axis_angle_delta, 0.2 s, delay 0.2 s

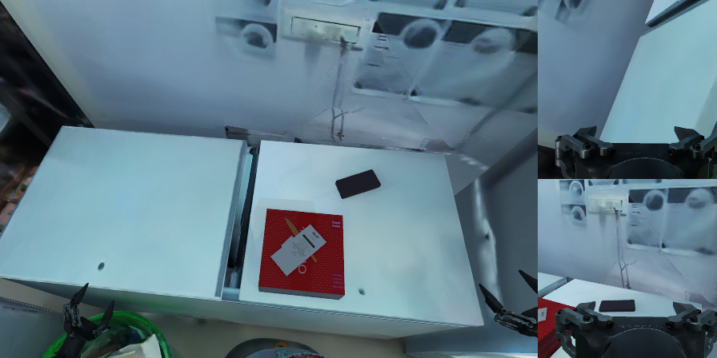R 306 -450 312, 88 37 -29, 38 -92 -1, 103. L 211 531 113, 97 -2 -26, -25 -37 -90, 103. Camera 99 47 1011, 50 5 -86, 10 -99 0

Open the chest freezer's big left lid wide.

left position: -0.2 -0.3 -4.8; rotation: 0.81 -0.58 -0.03 16.9
